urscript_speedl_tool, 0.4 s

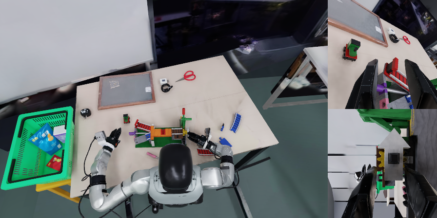R 119 1021 429, -87 0 49, 0 100 0, 34. L -266 921 419, 27 17 95, 76 -64 -10, 30. Camera 1095, -2 86 51, 100 2 0

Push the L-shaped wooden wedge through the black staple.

speedl(in_tool([-0.001, -0.001, -0.021, 0.00, 0.00, 0.00]), a=5) # right
rq_move(146) # right
speedl(in_tool([0.000, 0.000, 0.000, 0.00, 0.00, 0.00]), a=5) # left
rq_move(161) # left
